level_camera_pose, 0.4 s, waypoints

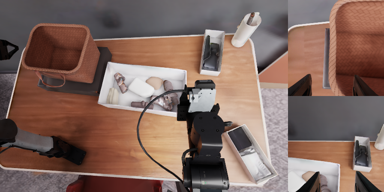R 77 498 159, 1 37 93, 100 0 -1, 41. L -595 523 364, 2 81 59, 99 7 -13, 49. Camera 868, -13 95 27, 99 13 0
R519625290501537593600500499041 L351631341502581559599507487049

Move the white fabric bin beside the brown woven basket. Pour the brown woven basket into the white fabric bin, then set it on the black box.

L350630342500580560599508488049
